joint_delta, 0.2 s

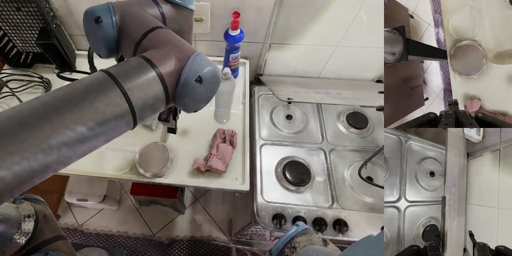R joints 47 -102 134 -150 -64 52, 493 -434 291, 60 1 -80, 80 3 60, 38. L joints 49 -88 102 -84 -101 60, 358 107 304, -37 6 -93, 92 -13 -37, 0. Camera 77 -1 835, 47 10 -88, 11 -99 -5

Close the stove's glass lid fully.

R446518612431509415514
